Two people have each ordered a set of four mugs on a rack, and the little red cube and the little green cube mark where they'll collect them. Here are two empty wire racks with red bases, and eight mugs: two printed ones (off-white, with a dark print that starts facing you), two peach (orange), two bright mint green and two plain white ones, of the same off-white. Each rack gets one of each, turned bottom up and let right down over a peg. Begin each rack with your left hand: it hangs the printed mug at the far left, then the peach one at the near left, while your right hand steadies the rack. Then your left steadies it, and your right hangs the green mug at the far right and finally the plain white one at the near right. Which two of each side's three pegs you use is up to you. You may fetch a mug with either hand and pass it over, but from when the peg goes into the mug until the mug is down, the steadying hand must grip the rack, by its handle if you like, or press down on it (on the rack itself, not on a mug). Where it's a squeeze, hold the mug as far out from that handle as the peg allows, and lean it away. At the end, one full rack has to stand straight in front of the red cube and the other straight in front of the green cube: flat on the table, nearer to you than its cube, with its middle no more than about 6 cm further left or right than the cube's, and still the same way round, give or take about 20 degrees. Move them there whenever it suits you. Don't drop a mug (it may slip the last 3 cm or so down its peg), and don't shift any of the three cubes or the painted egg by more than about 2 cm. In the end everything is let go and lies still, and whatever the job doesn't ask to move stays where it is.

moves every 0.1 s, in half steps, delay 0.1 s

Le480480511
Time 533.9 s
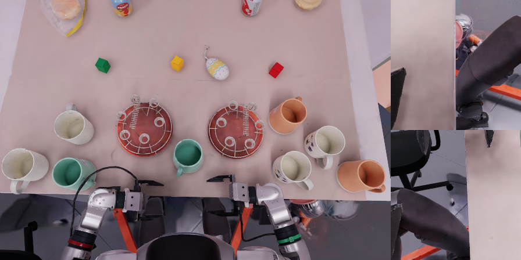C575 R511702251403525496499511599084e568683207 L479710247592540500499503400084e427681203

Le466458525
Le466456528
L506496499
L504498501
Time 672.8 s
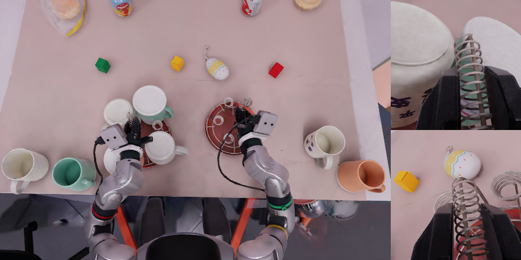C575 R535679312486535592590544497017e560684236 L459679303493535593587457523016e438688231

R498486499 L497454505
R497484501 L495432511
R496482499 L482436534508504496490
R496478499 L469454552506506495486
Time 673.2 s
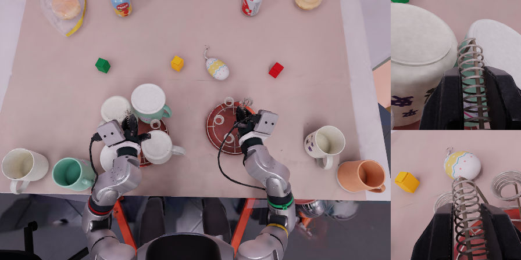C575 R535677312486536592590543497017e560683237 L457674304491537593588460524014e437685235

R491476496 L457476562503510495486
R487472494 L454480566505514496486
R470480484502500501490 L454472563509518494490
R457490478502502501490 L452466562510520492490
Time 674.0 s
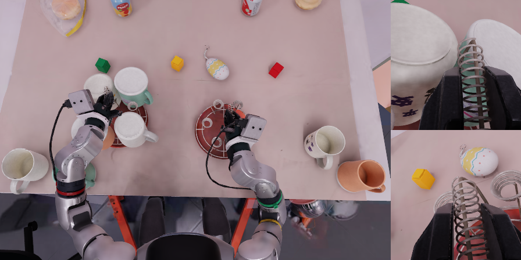C575 R525673307488536593590544495017e555685240 L440677321509543590591461510014e427671239

R475510487e472518495 L438452523517512493490
R483512493 L444452522517508493490
R492510497 L453452519516504494490
R492508497 L468464514517500497490
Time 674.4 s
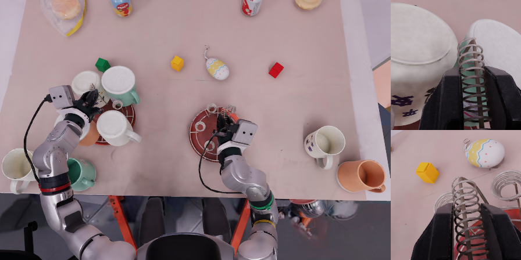C575 R522675305490535593590544493017e551688239 L429678323516543589591458503014e425665239

R490510498 L481474514517500497490
R490510498 L485480511517498497490
R491508496 L486486510512498496490
R491506496 L490488508509498497490
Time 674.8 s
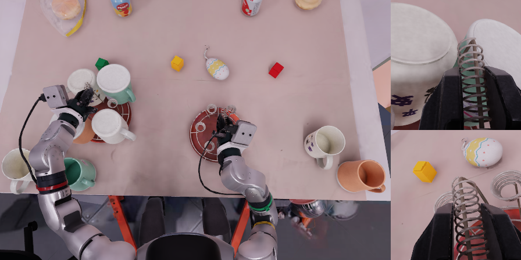C575 R522676305490535593590543494017e550689238 L426678324518539590590457501014e424664239

R490506498 L494494505507498497490
R490506498 L497498505507496497490
R491508499 L497502505504496498490
R492508497 L498506503
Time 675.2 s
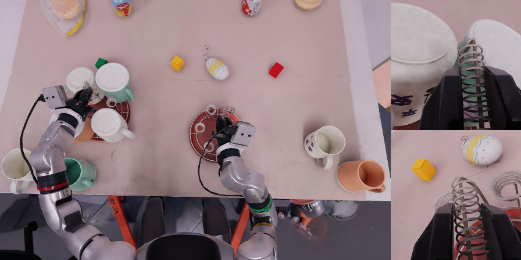C575 R522678305490535593590543494017e550689237 L426678325517537591590457500014e425665239

R492504497 L499506502
R492502497 L497506501
R491502499 L497506501
R491502499 L498506499
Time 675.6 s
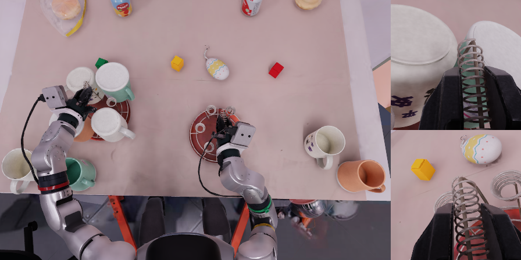C575 R522678305490535593590543494017e550690236 L426678325517536592590457500014e425665239

R491502499 L498506499
R494502498 L498506499
R497502498 L498506499
L498506499
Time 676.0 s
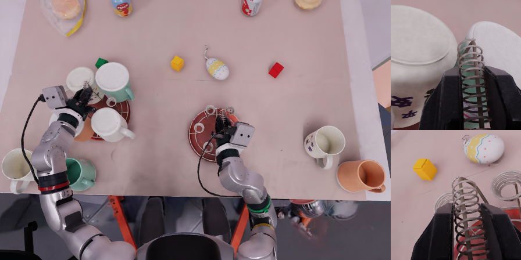C575 R521678305489534593590544494017e550690236 L426678325517535592590457500014e425665239

L498506499
L498506499
L500506500
L500506500
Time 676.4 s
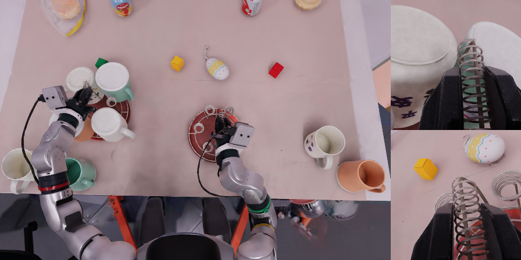C575 R521678305489534593590544494017e550690236 L425678325517535592590457500014e425665239

R498502499498500499522 L500506500499500497522
R498502499498500499522 L500506500499500497522
R500500500498500499516 L502510497496502499516
L501510496
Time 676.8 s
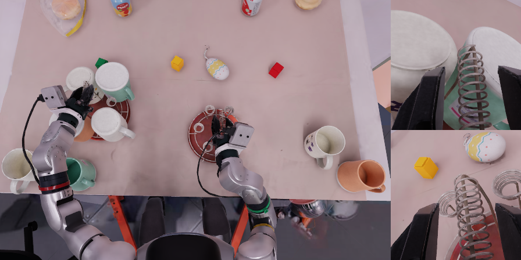C575 R521678305489535593590544494037e550690236 L425678326516533593590456500034e425665239

L501508496
hold
hold
hold
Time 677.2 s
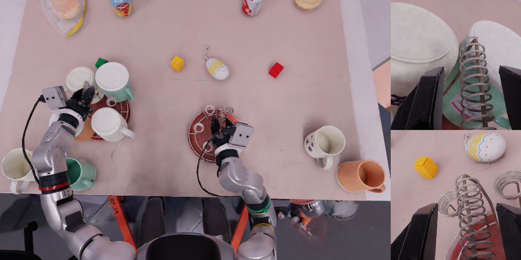C575 R520678305489535593590544494038e550689237 L425679326517535592590456500035e425665239

hold
R508488498 L489472502
R514474497500502500500 L481446504501498503500
R536462501503500495500 L497430498507506505500
R554456503504496491500 L521430488508514506500
R567476505503490482500 L551442479513522506500
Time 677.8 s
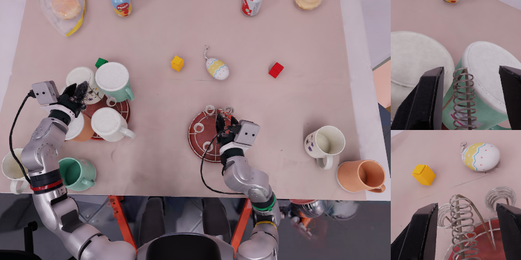C575 R525673305491534594591541494038e553687238 L424670325518534592591459498035e424661240

R563498504501486481500 L570452476515524506500
R555512504498488482500 L569464477514522505500
R555512502498488482500 L569476475512522504519
R560514501496488481500 L568490469510522502519
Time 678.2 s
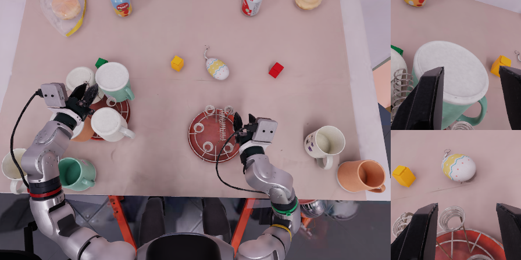C575 R536673306488535593596529501038e564681235 L435664321529529591591463482040e422661237

R562514499495490479500 L565496470510520502510
R569510499493494478500 L567498466511520498500
R576510496493496475500 L565508462509520494500
R576510496492496477500 L559510463509518494500
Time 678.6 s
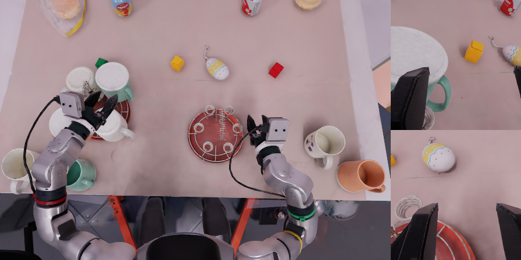C575 R546675305486541590598517508038e571676230 L446666315541527587589465469054e421665233

R580508497492500477500 L555508463507516493500
R587506494490502479500 L553512459508514491500
R591504492489504478500 L550516457507512490500
R591504488486506481500 L548514455505510489500
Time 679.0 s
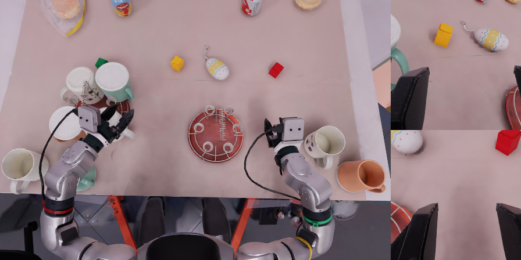C575 R559678304490549587599503510038e576669226 L457671307551523583583463459054e422671227

R590506482486506485500 L545514453501508491500
R590508479484506489500 L545516453500506490500
R589506474484508491500 L543518452495504489500
R586506467483508496500 L544518450494502488500
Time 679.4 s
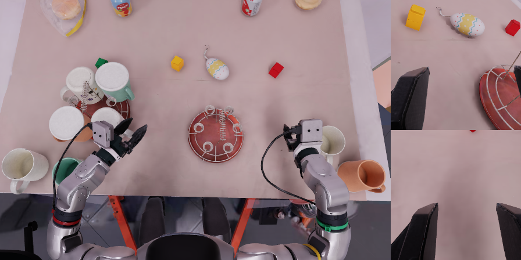C575 R573680300496559581600496509038e579662222 L465675298557522580579458455054e423676221

R580504465484508499500 L540518452491502489500
R558494479491506499500 L527510468494502491500
R547492481493506500500 L521510473494500491500
R541494480494506501500 L518512474491498492500
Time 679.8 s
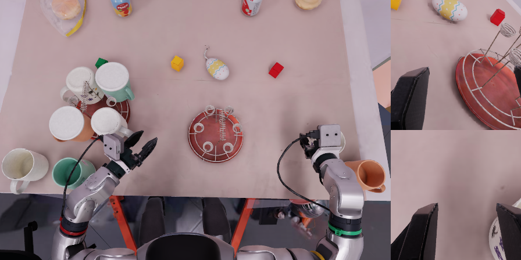C575 R584683294498567574600496506038e580656219 L472678291559522577576452456054e424679216

R540494477493508500500 L518512474490500490500
R535492481496506499500 L516510477491500492500
R530492484496506499500 L513510482493500493500
R528492488 L510508485493498495500
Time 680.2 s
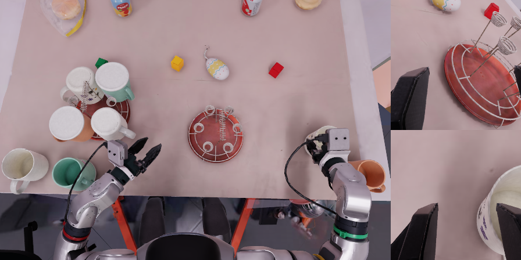C575 R588684290498571571600498504038e581654217 L475680286560523576574448458054e425680214

R526490491498504499500 L509508487493498495500
R524492490498504499500 L509510487493498495500
R523490492498504499500 L508510488495500494500
R523492492 L508508488495500494500
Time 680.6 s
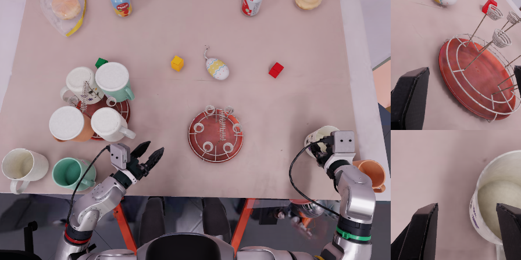C575 R591685288498573568600500503038e581653216 L476681284560525576573446459054e426681212

R521490495499504497500 L506506492495500494500
R516490499 L505504493
R512490501 L502506497
R510490500 L501506498
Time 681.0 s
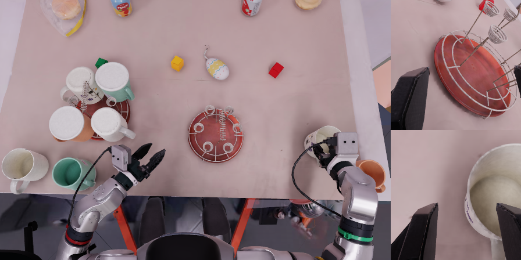C575 R593685287498574568600500502038e581652216 L477681283561525575572444459054e426681212

R510490500 L500506500
R510492500 L498504499
R507494500 L498504499
R504496501
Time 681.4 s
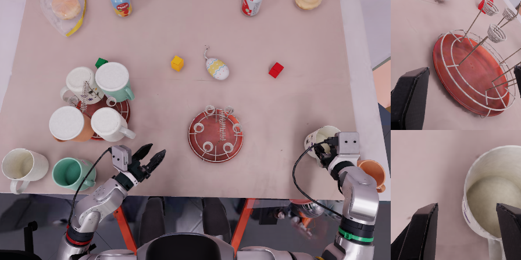C575 R593684287499573568600499502038e581652216 L477681283561525575572443460054e426682211

hold
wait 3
R502510508506500499500
R503522517510502500500
R501534527514502500500
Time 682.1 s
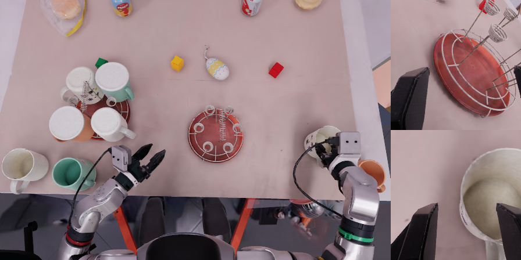C575 R594684288500572570600499501038e581653216 L477682283561525575572443460054e426682211

R500542532517502500500
R500544532512502501500
R499542529
R498538523
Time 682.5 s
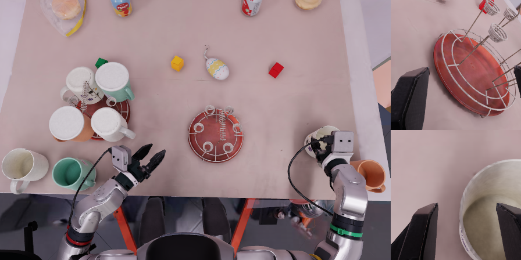C575 R594690294501565576600499499038e580659217 L477682283561525575572443460054e426682211

R498530510
R497526508
R496522509
R496522512
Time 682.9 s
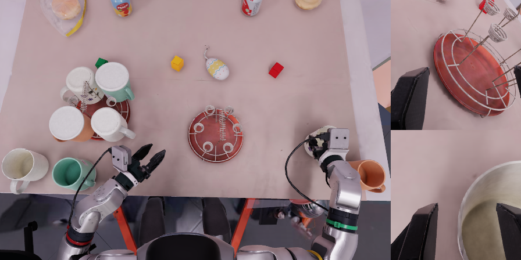C575 R595694296502566575600499499038e579661219 L477682283561525575572443460054e426682211

R495520511
R495520511
R493520510
R493518510
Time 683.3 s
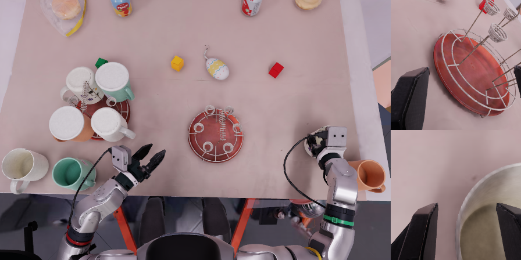C575 R595697298502566575600499498038e579663221 L477682283561525575572443460054e426682211

R493512507500498500462
R492508504500498500462
R492504502500498500478
R492504502499498502489
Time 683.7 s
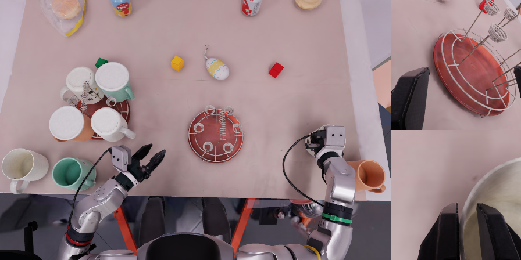C575 R595698299502566575600498498012e579663222 L477682283561525575572443460054e426682211

R492504502499498502489
R492504502499498502489
R492504502
R494504501
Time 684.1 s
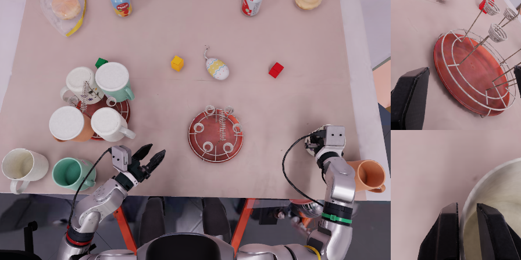C575 R595698299503566575600498498012e578663222 L477682283561525575572443460054e426682211

R494504501
R496504499
R496502499
R498502499
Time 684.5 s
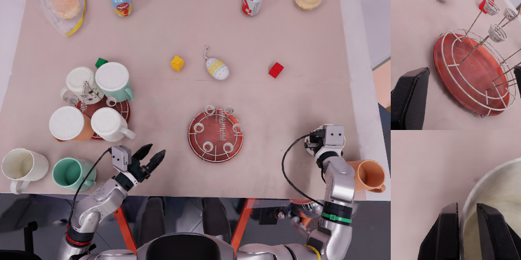C575 R595698299502566575600498499012e579663223 L477682283561525575572443460054e426682211

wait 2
R497474501 L501498503501500496500
R497446501 L503496507501502491500
R480426515507496507490 L503494509502506487500
R467412538521494512490 L504492512503506485500
R469426537522494510490 L502494511504504491500
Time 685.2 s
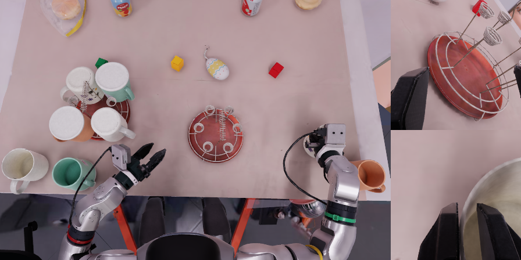C575 R592694299498568574600503500012e579661223 L478681284564521574567438459054e427683211

R465440537523496513490 L504492512504504488500
R453446543525494520490 L505490513504506483500
R457448541526494518490 L504490512505506486500
R458446539525496520490 L504490512505506486500
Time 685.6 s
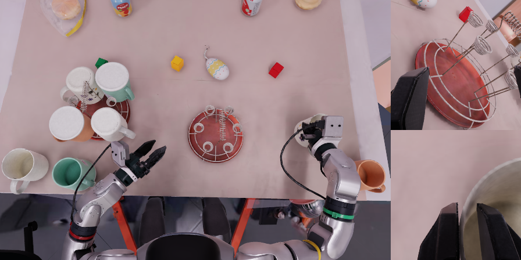C575 R583687305487560579599514505012e578662226 L479680285568514572560433457054e428684213

R453442543527496524490 L507488515505508482500
R457444538525496520490 L505490513503506485500
R462442534525496520490 L505490513503506485500
R455436537527496524490 L507488515504508483500
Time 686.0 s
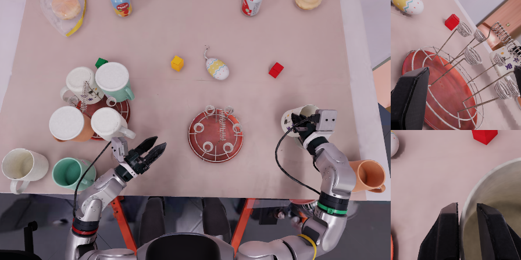C575 R575683310478550584596527510012e576665229 L479679288571506570551428453054e430685215

R457438534526496523490 L507488515503506485500
R461434531527498521490 L507488517505506486500
R456426532527498524490 L511484520505508482500
R455428530528496522490 L509486518506506485500
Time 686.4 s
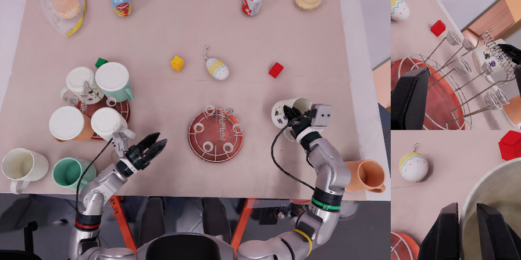C575 R567678315469538587591539515012e574668232 L481677290574497567542424450054e431686218

R457424526528496522490 L507486517503506485500
R454420524527496524490 L510482517504506483500
R452420523527494524490 L510482517503506485500e518510523
R456416518528494522490 L511480512503508482500
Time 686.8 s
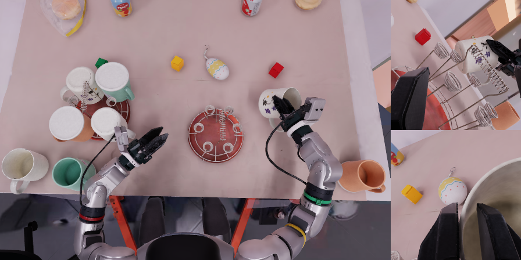C575 R558671319462524589583550522012e571671236 L482675294576489564532421448054e433687222

R453414516527494524490 L508478513504508483500
R452414513527494524490 L506478512505506486500
R453410509527494524490 L508478510503506485500
R453406504529494525490 L509476508503508482500
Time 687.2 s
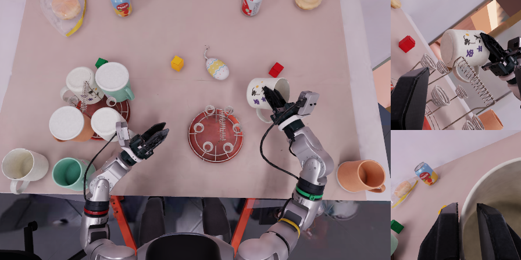C575 R550663321456511589576558530012e568673239 L483673296576482562524419447054e436689225

R454406502527494524490 L510474507503510482500
R452410499527494524490 L510474507503510482500
R446412494528492527490 L511472505503510482500
R445418491526492525490 L511474505503508482500e524506519
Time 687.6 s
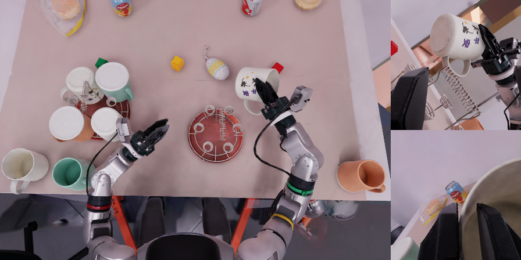C575 R540652323452494588565564540012e563676243 L484669298576473559512417446054e438689228

R443422487523492526490 L509474504503508482500e526508518
R435428484519490528490 L507472505503508482500
R432436482519488528490 L505474506502508487500
R428442477518488527490 L508472503503508485500
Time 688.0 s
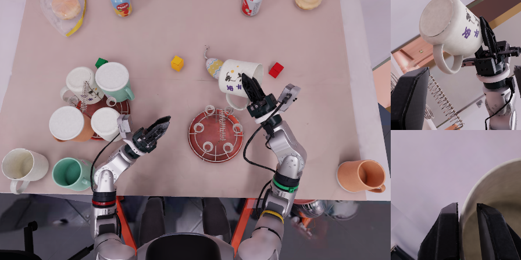C575 R529644321450479584552570549012e556679246 L486666299575465556501416446054e442690230

R429450473516490526490 L506470502504508483500
R430452471515490525490 L507472500504508483500
R450460477512494518490 L507476500504508488500e521502515
R463468479510496514490 L507478500504508491500e521504515
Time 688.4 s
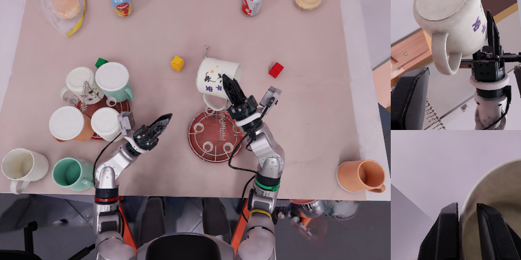C575 R518640318449468580539574554012e548683247 L486664299574459554493416446054e443690232

R464470478508496513490 L506480499505506493500
R463470477508494513490 L504484501505504493500
R468472480506494512490 L506482499505504493500
R474474482508496510490 L506482499503504495500
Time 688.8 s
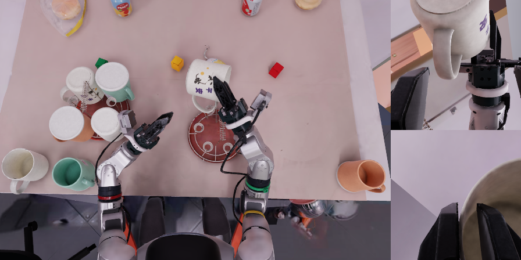C575 R512638316450463578531577556012e542685247 L486662300572455552487417446054e446691233

R475476483507496507490 L507482497503506495500
R478476482507496507490 L507482497503506495500
R478476482507496507490 L507484497503506495500e519502511
R477476484507496507490 L508482496506504495500e520502509
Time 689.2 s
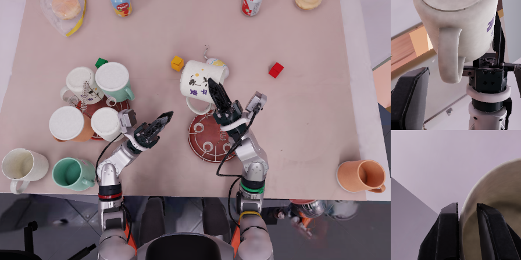C575 R510637314451461578527578556012e540686246 L486661300571453552484417447054e447691234

R479476485507496507490 L508486498504504498500
R485478487507498505490 L506488499
R486480488508498503490 L507490497
R490480490508498503490 L508490496
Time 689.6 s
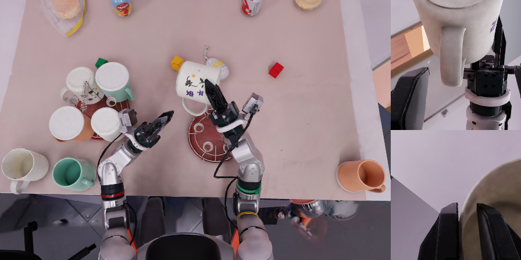C575 R508637314452460578525579556012e538687246 L486660300571452551482417447054e449691235

R490480490508496503490 L508488496
R491480489508496503490 L508488496
R490480490506496502490 L507490497
R491482492506498502490 L505494496
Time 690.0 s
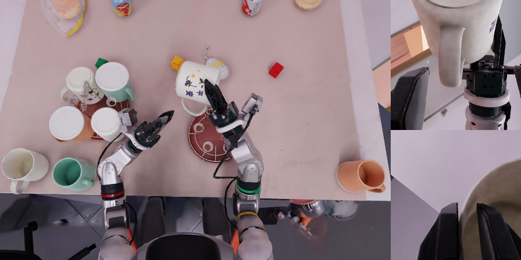C575 R507636313452459577524578557012e538687246 L487659300571451550482418446054e449691235

R493486493 L504496498
R498494496
R499496497
hold
